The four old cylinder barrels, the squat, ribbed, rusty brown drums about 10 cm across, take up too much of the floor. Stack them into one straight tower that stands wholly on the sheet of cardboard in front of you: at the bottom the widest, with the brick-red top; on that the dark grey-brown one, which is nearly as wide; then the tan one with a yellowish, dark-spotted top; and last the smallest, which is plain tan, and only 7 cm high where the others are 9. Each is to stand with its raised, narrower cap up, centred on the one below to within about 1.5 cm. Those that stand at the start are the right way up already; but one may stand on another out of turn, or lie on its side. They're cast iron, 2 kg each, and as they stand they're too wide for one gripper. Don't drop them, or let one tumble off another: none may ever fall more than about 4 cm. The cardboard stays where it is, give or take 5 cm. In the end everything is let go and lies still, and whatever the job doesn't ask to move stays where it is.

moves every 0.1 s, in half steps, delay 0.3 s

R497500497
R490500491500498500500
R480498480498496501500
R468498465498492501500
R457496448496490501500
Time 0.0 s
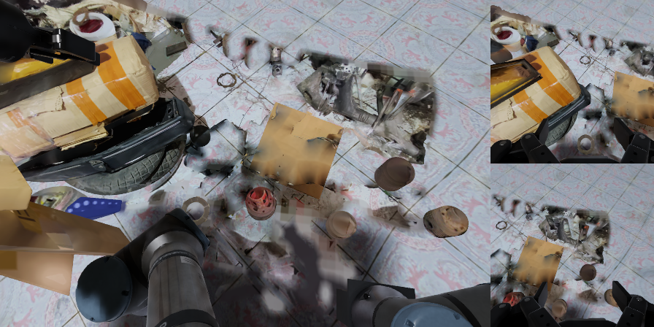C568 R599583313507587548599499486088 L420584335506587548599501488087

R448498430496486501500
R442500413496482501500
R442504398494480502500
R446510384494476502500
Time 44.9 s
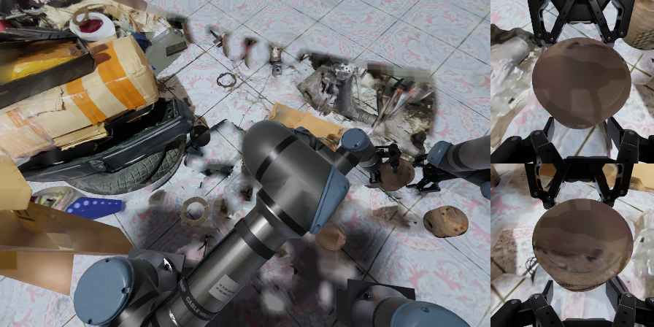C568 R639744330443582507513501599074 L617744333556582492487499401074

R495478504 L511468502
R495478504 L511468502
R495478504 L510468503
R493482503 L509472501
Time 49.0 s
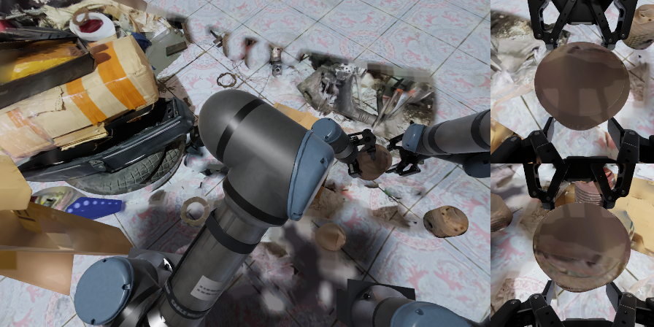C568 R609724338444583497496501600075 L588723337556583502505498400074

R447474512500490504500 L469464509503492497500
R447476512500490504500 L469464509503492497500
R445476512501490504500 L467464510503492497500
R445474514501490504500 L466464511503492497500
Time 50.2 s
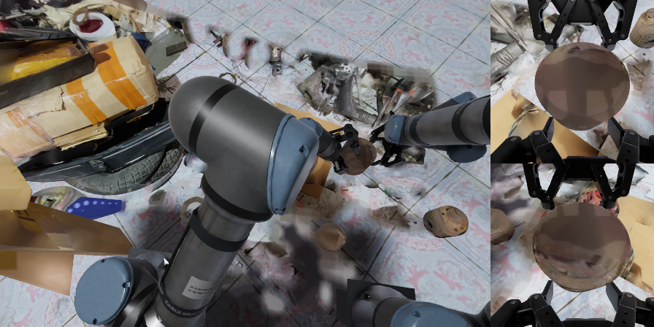C568 R594717342445583490484501599075 L573716339555583508517499401075

R443482513501490502500 L464472513503492497500
R443482513501490502500 L464474513503490497500
R443482513501490502500 L464474513503490497500
R443482513501490502500 L464474513503490497500
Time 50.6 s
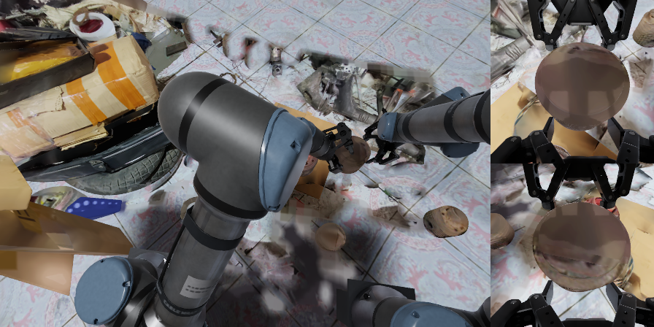C568 R588716344445583488480501598075 L567714339555583510521499402074

R443484513499490503500 L463476514503492497500
R443486513499490503500 L463478514503492497500
R440488512499490503500 L463480514503492497500
R440490512500490504500 L461480515503492497500
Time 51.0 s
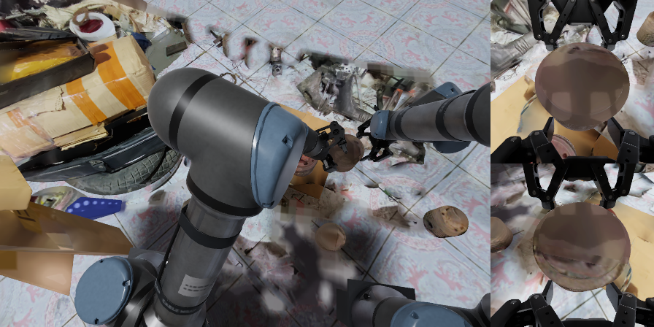C568 R583714345446583486476501597075 L562713340554583513525499403074

R440492512501490504500 L461482515503492497500
R440492512501490504500 L461482515503492497500
R440494510501492502500 L460484513503492497500
R440494510499492503500 L461484515503492497500
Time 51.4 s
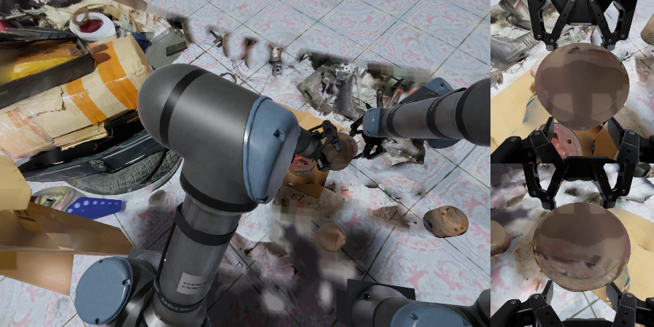C568 R577714347446583484472501596075 L557712341554583515528499404074

R441496509499492503500 L461484515503494497500
R441496509499492503500 L461484515503494497500
R441496509499492503500 L461484515503494497500
R441496509499492503500 L461486515503494497500
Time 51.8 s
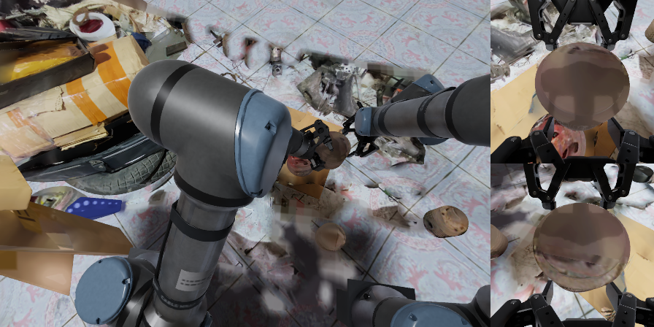C568 R571713348447583482469501595075 L551712342553583516531499405074

R441498509499492503500 L461486515503494497500
R441498509499494503500 L461486515503494497500
R441498509499494503500 L461488515503494497500
R441498509499494503500 L463488514503496497500
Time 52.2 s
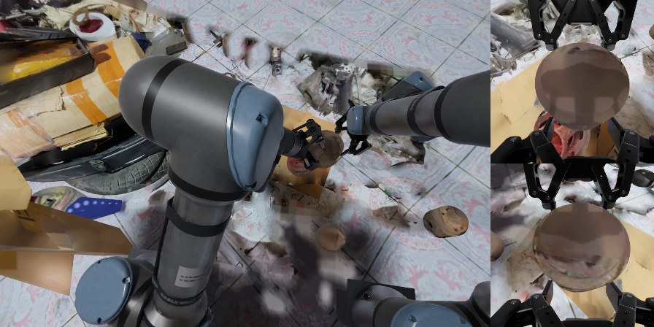C568 R566713350447583480466501594075 L545712343553583518534499406074

R441500509499494503500 L461488517
R441500507 L461490517504496499500
R441502507 L461492515
R441502507501496502500 L461492515
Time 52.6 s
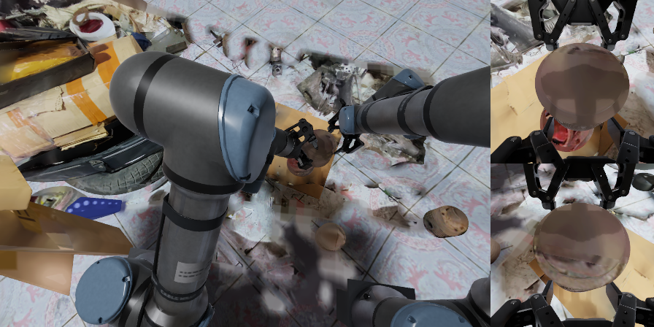C568 R560713351448583479464501593075 L540712344553583519537498407074

R446512505 L467502515
R453520505 L473510512
R463518503 L483510513
R472520500 L491514510
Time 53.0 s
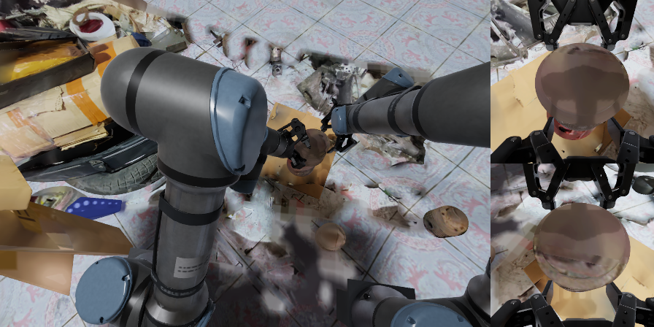C568 R554714352448583478463501593075 L534713345552583520538499407074

R480520497 L498514507
R483518496 L502512506
R486518497 L505510507
R489514498 L505508507
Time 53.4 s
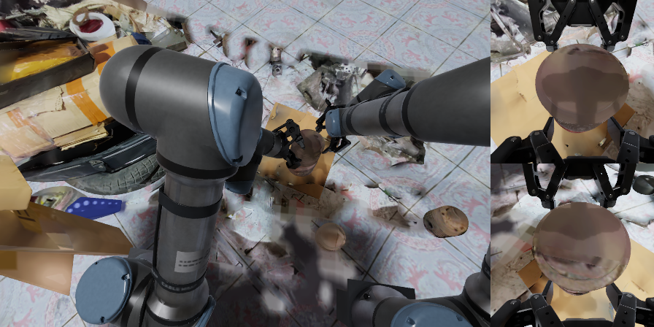C568 R551717353448583479462501593075 L532715345552583520538499408074

R491510499 L505504507
R492508501 L502502506
R494506500 L502500506
R503504501499498503514 L496502501503500497513
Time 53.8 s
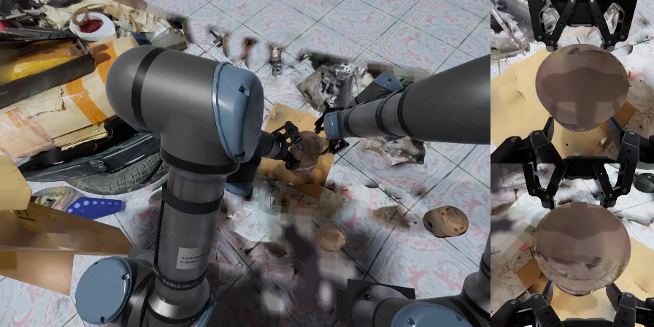C568 R551719353448583478462501593075 L531717345552583520538499408074

R511504502499498503514 L490504497501500497513
R518488504499498503513 L485490493501500497513
R524474508498500501514 L479478491501500497513
R526450512500500500508 L475456490
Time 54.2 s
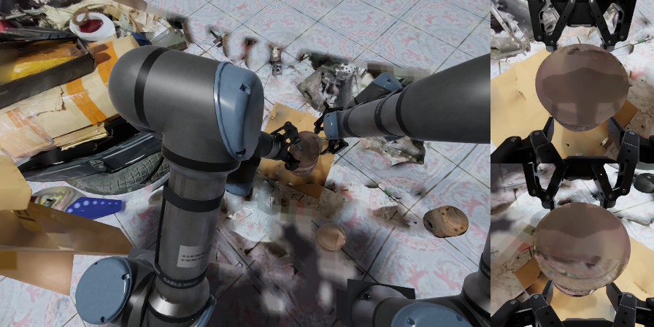C568 R551720353448582478462500592075 L531718345552582521538500408074

R526428514 L473432491
R533404507 L489406487
R535386497 L507388485
R548386486 L532390477
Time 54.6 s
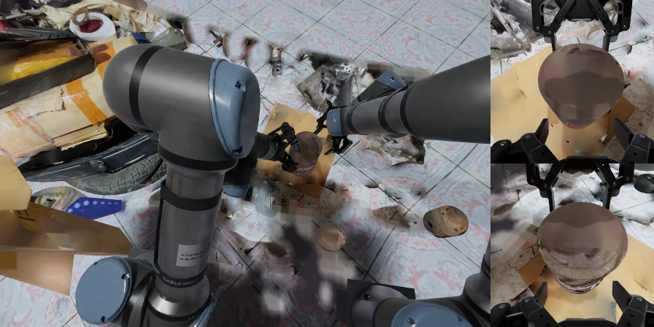C568 R554717354447582477462501592088 L528715344553582521538499408087

R558392474 L553396469
R565410467 L563412468
R564422465 L566424466
R560436467 L565434469
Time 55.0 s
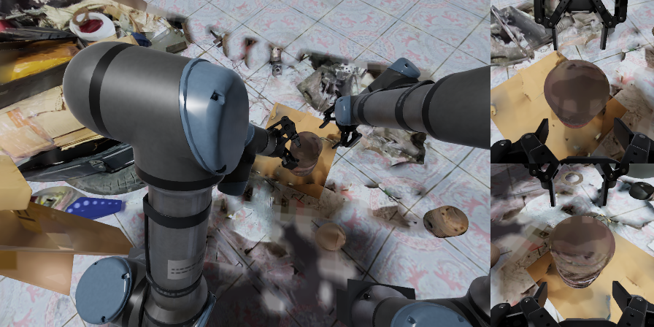C568 R558706354448582477462501592088 L529704342553582522538500408087

R554444469 L560442473
R543456473 L552456478
R535466478 L541466484
R522476485 L528478489
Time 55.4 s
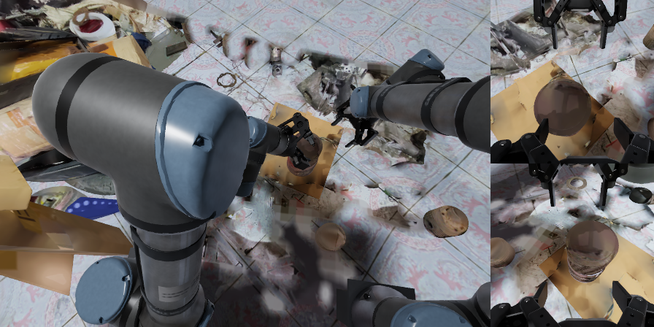C568 R566695349447582477462501592088 L537694338553582521538499408087

R514486491 L518486496
R506492493 L512492498
R501496497 L507496502
R500500500 L500500500
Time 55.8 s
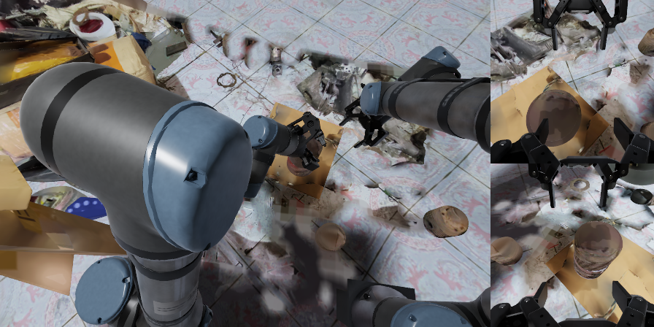C568 R570692347447582477462501592088 L542690336553582521538499408087

L500500500
hold
hold
hold
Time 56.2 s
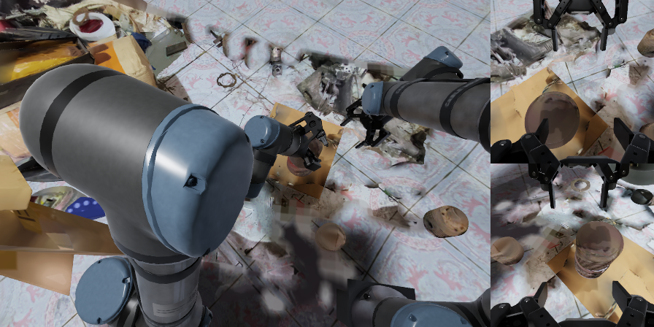C568 R570692347447582478462501592088 L543690336553582522538500408087

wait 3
R513504500500502500500
R550514496500506500500
R606528492499514498500
R673546482499522498500
R737562464499528498500
R701554465499524498500
R736564439500528500500
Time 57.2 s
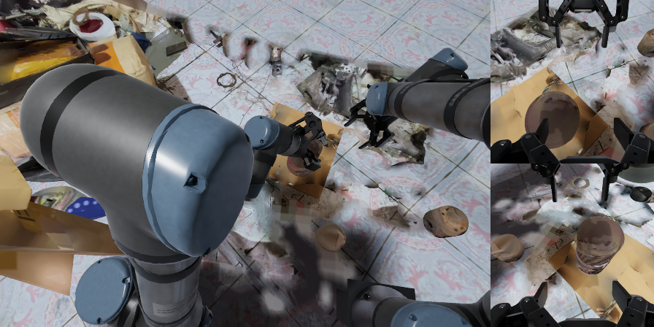C568 R578694346447582479465501594088 L542690336553582522538500408087

R767576408500534500500
R717562418500528500500
R747574384500532500500
R679554407500524500500
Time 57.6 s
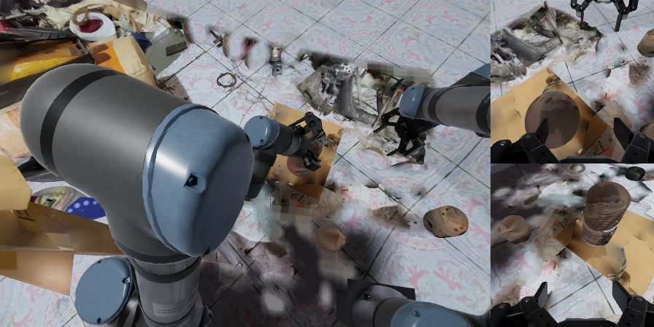C568 R605701341445583486476501597088 L542690336553582522538500408087

R707566369500530500500
R721574333500534500500
R679562358500528500500
R686568330501530502500
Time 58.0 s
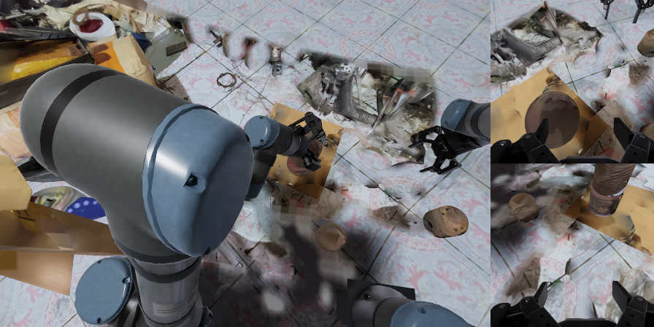C568 R632709329444583493488501599088 L542690336553582522538500408087

R674568315501530502500
R632554352501524502500
R621552343501524502500
R598546358501520502500
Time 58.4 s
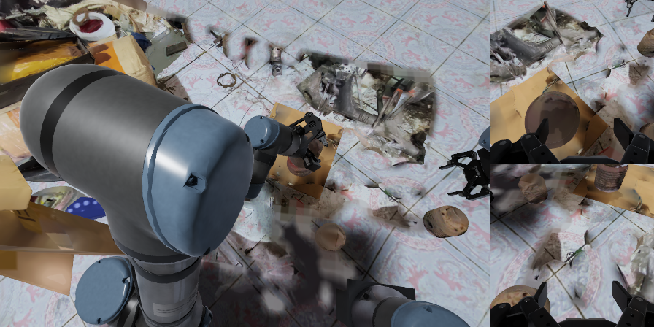C568 R656717310443582500501500600088 L542690336553582522538500408087

R577538381501516502500
R552526416501512502500
R530516448500508500500
R515508473
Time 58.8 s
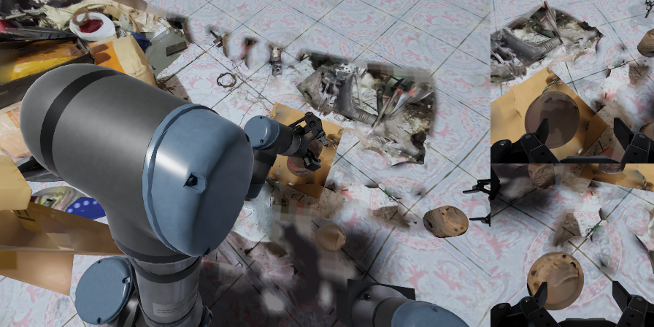C568 R670723292443582506510500599088 L542690336553582522538500408087

R508504486
R503504492
R500502496
hold
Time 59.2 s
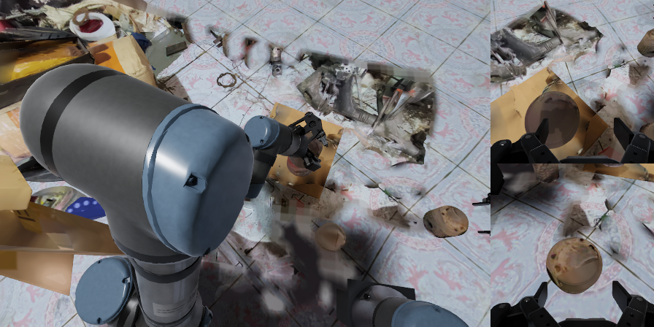C568 R674725286443582508513500599088 L542690336553582522538500408087

hold
L507502502
L530506506500504500500
L563514508500508500500
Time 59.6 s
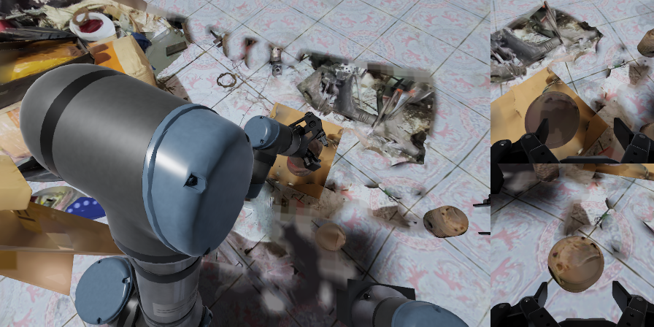C568 R674725286443582508513500599088 L543690336553582522538500408087

L607526511500514500500
L650538508500520500500
L692550500500526500500
L732562485500532500500
L762574463500536500500
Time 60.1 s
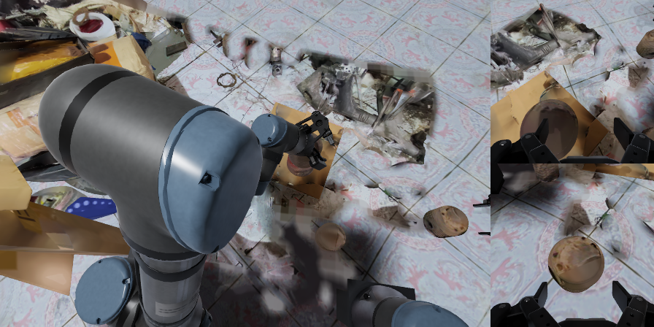C568 R674725286443582508514500599088 L551692337554582520534500406087

L709562464500528500500
L723568440501530502500
L733576414501530502500
L686562426499524503500
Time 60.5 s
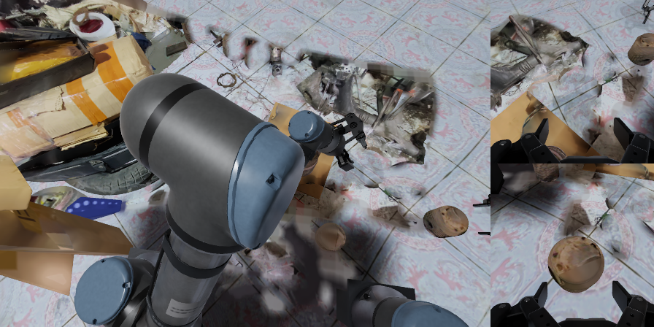C568 R674725286443582508514500599088 L579699336557582512522500402087

L704572400498528501500
L712578375500530500500
L667564394500524500500
L676570372500526500500
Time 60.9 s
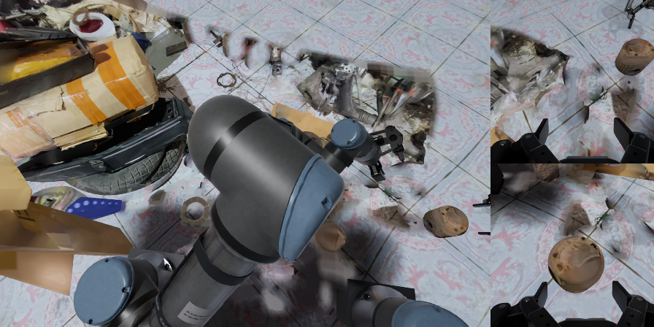C568 R674725286443582508514500599088 L604707327557582506511500401087

L670572357500526500500
L669576340500526500500
L655574339500526500500
L629564353500522500500
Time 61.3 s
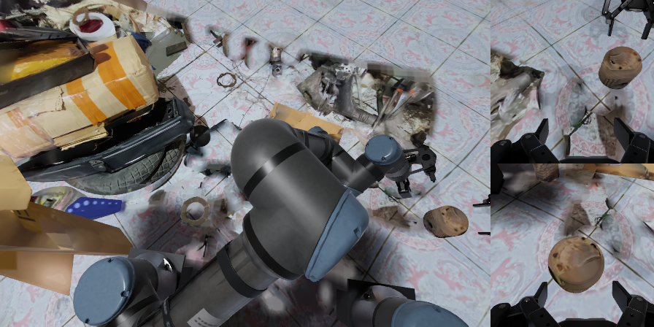C568 R674725286443582508514500599088 L626715313558582500500500400087

L594550386500516500500
L558534422500510500500
L532522454501506502500
L514512475
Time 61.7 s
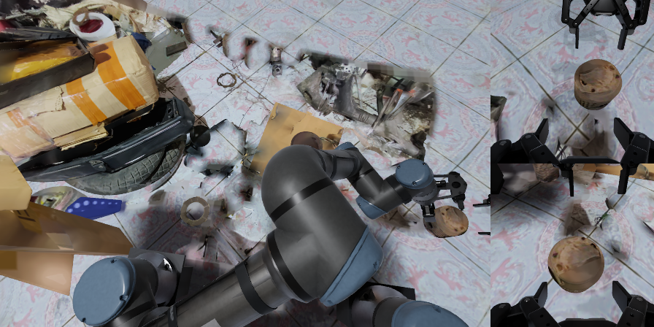C568 R674725286443582508514500599088 L644723295557582494489500401087

L507508489
L502504495
L501504497
hold
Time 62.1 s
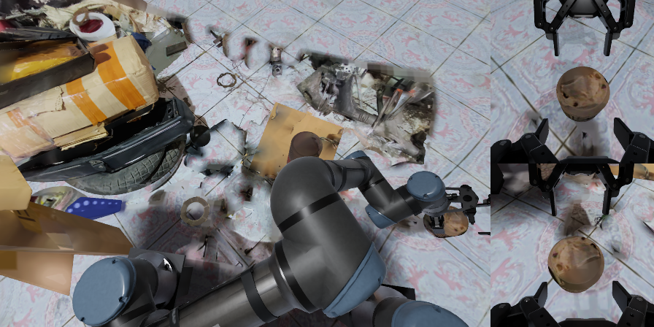C568 R674725286443582508514500599088 L648725290557582493487500401087

hold
hold
hold
hold
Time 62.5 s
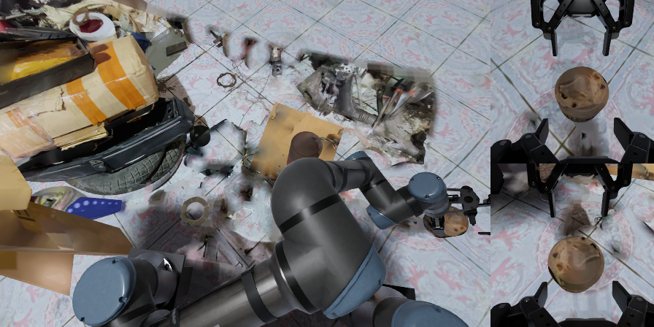C568 R674725286443582508513500599088 L648725289557582493487500401087

hold
R501512497 L504510499
R503524497 L507522495
R502536495 L509532495
R503544492 L512540493
R503548492 L514544492
R503548492 L514544492
R502550495498500501482 L512544493499500498482
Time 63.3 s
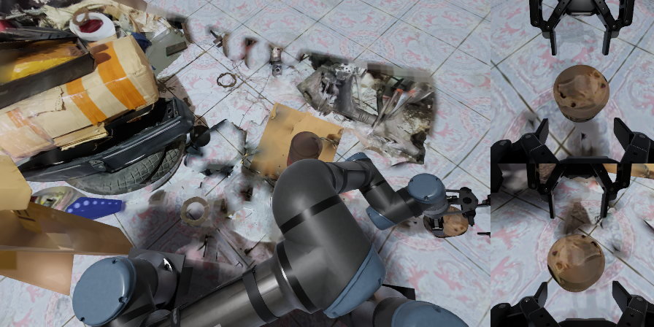C568 R674727286443582508514500599088 L649728289556582493487500401087

R500550496498500501482 L511546496499500498482
R497550497498500501482 L509546496499500498482
R497550497 L507548497
R495550498500500500489 L507548497500500500494
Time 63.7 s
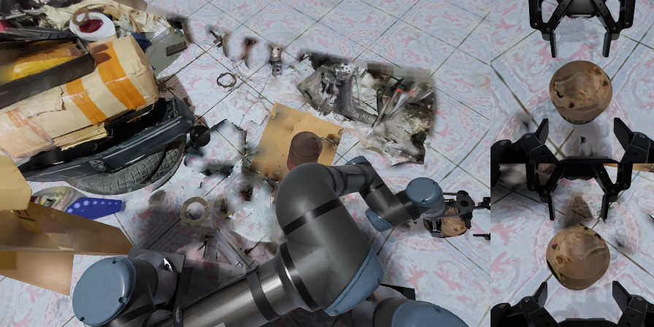C568 R675733285443582508513500599088 L650734288557582493487500401087

R495548498 L506546498
R496544500 L506540498
R496540500 L506536500
R494536500 L506534500
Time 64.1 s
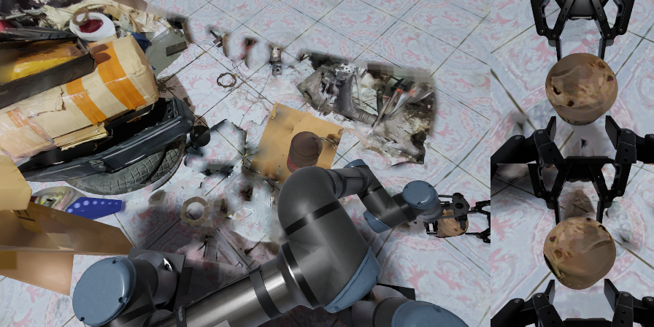C568 R674738285443582508513500599070 L651739288557582492487500401069

R494530500 L504528500
R494520500 L506516500
R494512500 L506504500
R494502500 L508494499
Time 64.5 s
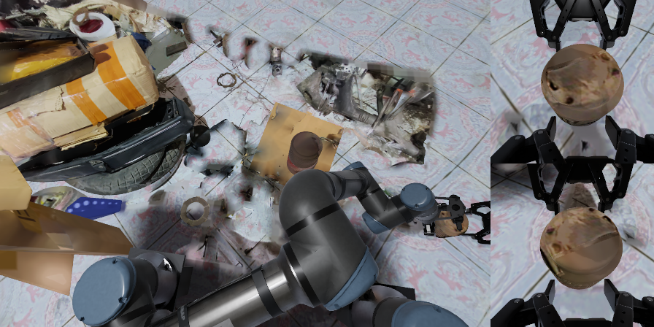C568 R674744285444582508513500599070 L652744288557582492487500401069

R494498500 L508488499
R491494499 L507484497
R492492501 L508480499
R492488501 L508476499
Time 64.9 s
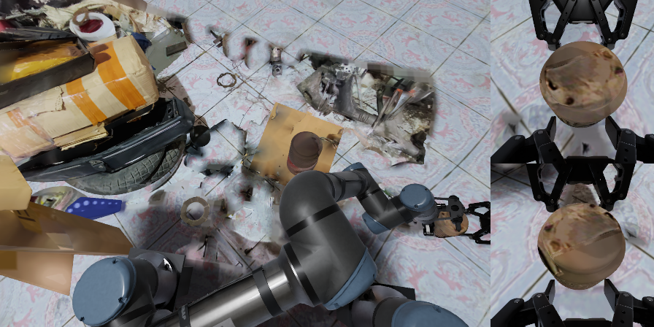C568 R674745285444582508513500599070 L652745288557582493487500401069

R492488501 L511472500
R492488501 L511470502
R491488499 L514468503
R493486498 L512466504
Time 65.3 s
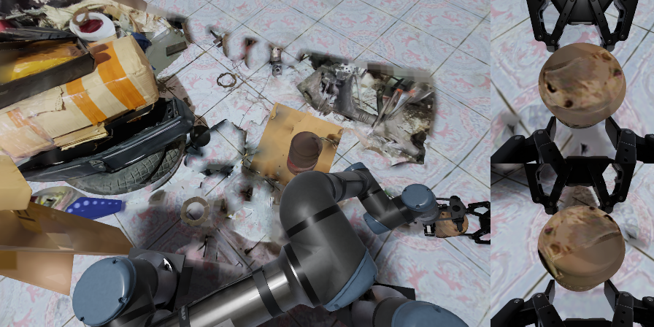C568 R673744285444582508513500599070 L653744287556582492487500401069

R493484498 L512462504
R494482500 L512460504
R493484498 L512462504
R493488498 L510466503
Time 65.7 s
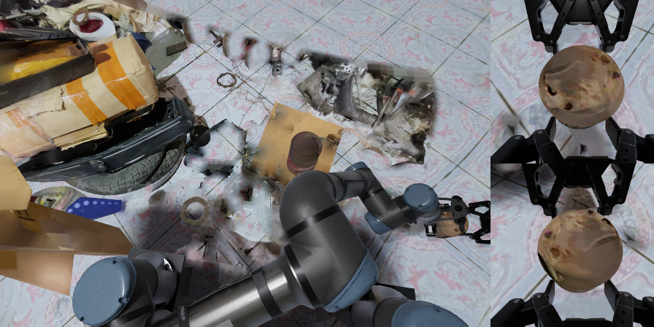C568 R673743285444582508513499599071 L653743287555583492487499401070

R493492498 L510470503
R492494497 L510474503
R493496498 L510476503
R493498498 L510478503
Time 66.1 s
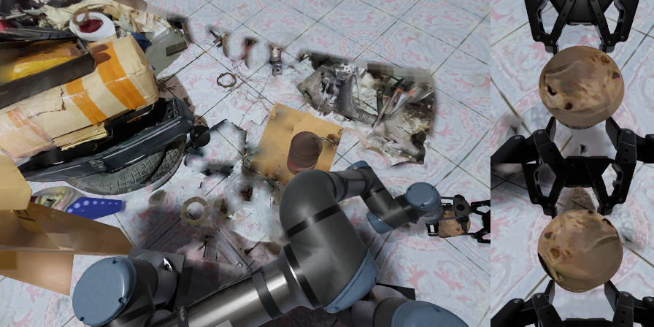C568 R673741285444583508513499599071 L653741287555583492487499401070

R493498498 L510478503
R493498498 L510480503
R493498498 L510480503
R489500498 L511478502
R486500497 L513476501
R487496499 L513472501
R487490499 L513466501
R483482500 L510456505
R479474501 L508448505
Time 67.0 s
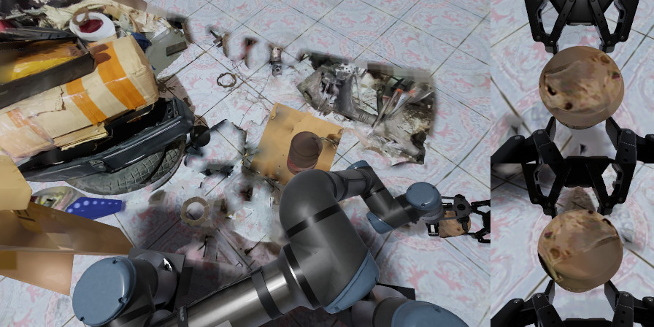C568 R673741285444583508513499599071 L653741287555583492487499401070

R472472504 L499446509
R465470509 L494444513
R457472512 L485446516
R453474516 L480448520
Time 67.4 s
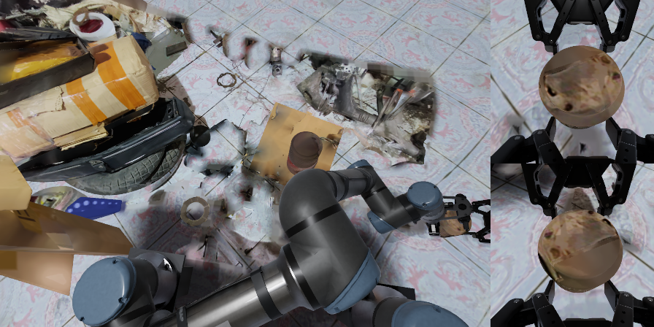C568 R672738285445583508513499599071 L652739287555583492487499401070

R451476516 L476450522
R449476517 L474450523
R448476520 L474452523
R448478520 L472452523
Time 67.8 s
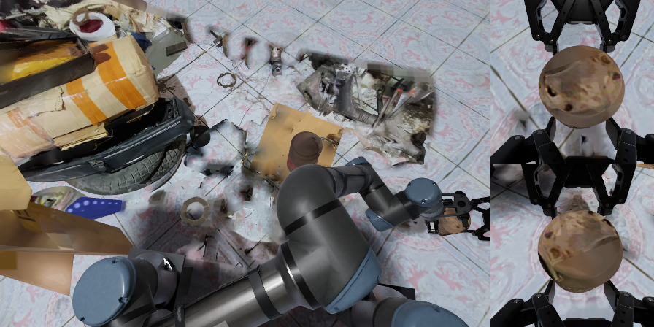C568 R669735287445583508513499599071 L649736289555583492487499401070

R448478520 L472452523
R449478519 L474454523
R449478519 L474454523
R449478519 L474454523
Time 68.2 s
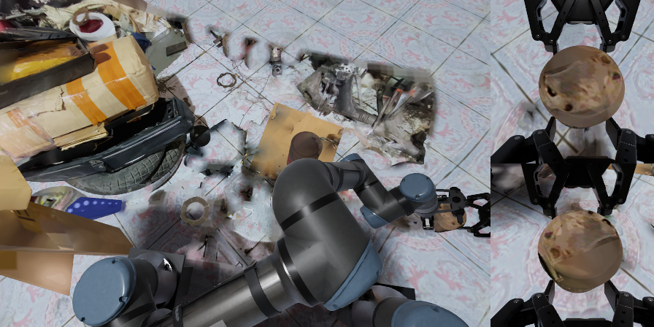C568 R664732290445583508513499599071 L644733292555583492487499401070

R449478519 L474454523
R449478519 L472454523
R448478520 L472454521
R448478520 L472454521
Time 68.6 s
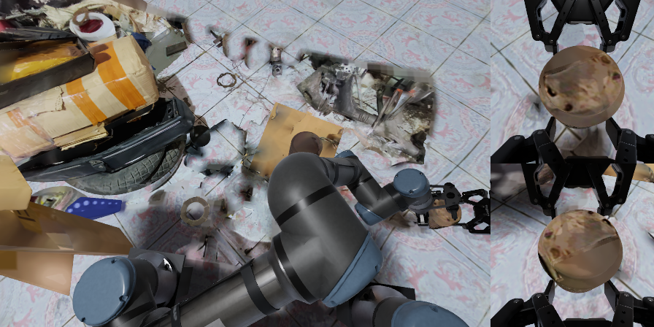C568 R659730292445583508513499599071 L640731294555583492487499401070

R448478520 L472454521
R451480518 L474456521
R451478518 L474456523
R451478518 L474456523
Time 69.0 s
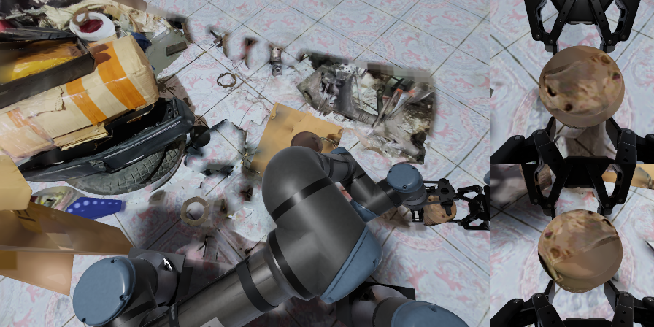C568 R654727295445583508513499599071 L635728297555583492487499401070

R449478519 L474456523
R449478519 L472456523
R449478519 L472456523
R449478519 L472456523
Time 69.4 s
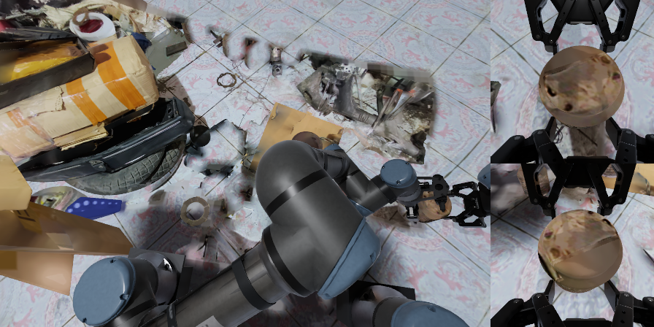C568 R650725297445583508513499599071 L630726299555583492487499401070

R450478521 L472456521
R452478520 L474458521
R452478520 L474458521
R452478520 L474458521
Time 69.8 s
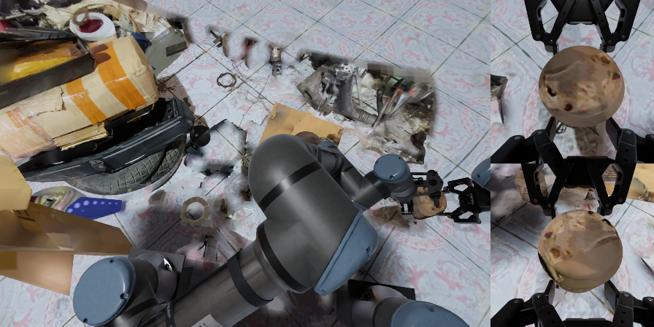C568 R646723299445583508513499599071 L626723301555583492487499401070

R450478521 L472458521
R450478521 L472458521
R450476521 L472458521
R450476521 L472458521
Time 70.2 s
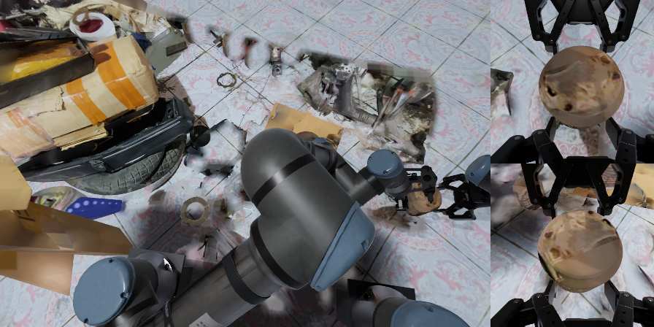C568 R640720302444583508513500599071 L621721304555583492487499401070

R450476521 L472458521
R452478520 L474458521
R452478520 L474460521
R452478520 L472460521
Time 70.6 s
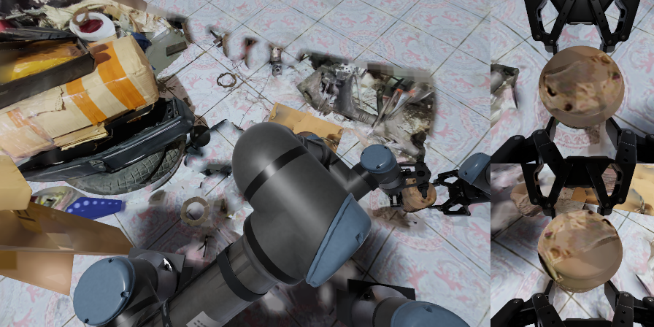C568 R636718304444583508513500599071 L616718306555583492487499401070

R450476521 L472458521
R450476521 L472458521
R450476521 L472458521
R450476521 L472460521
